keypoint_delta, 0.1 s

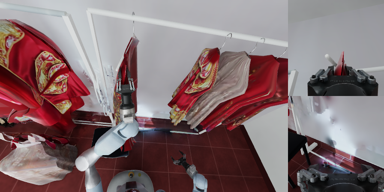R 442 1183 126, -38 57 72, 88 -1 47, 104. L -56 340 381, -14 -69 71, 98 0 19, 28. Camera 1922, 9 83 56, 99 -11 0

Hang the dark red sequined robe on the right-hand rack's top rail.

L506520504471500493527499503
